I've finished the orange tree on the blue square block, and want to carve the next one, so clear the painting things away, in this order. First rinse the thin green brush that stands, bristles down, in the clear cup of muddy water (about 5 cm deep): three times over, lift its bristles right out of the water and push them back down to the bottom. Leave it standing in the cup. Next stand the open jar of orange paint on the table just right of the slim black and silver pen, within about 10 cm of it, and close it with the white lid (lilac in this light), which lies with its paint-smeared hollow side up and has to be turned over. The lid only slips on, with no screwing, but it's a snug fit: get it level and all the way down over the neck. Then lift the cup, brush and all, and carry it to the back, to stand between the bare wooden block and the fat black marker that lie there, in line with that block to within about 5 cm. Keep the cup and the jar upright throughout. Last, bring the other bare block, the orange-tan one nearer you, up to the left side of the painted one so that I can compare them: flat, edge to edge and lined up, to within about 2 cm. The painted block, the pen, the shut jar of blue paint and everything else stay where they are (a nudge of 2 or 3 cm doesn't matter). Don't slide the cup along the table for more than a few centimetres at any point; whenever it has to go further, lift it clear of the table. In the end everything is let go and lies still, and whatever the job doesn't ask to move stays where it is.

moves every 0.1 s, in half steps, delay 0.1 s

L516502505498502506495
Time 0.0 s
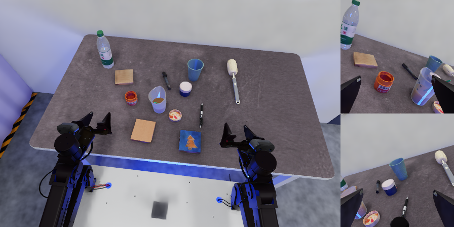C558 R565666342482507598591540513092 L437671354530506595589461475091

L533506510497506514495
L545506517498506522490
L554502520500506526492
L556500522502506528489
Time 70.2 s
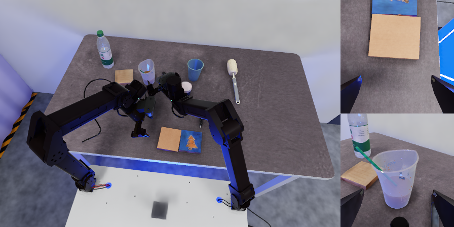C558 R486690419448526582584499554090 L483692350544590494491498400089

hold
hold
hold
hold
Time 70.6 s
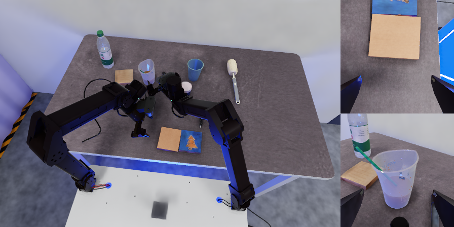C558 R486690419448526582584499554090 L483692350544590494491498400089

done
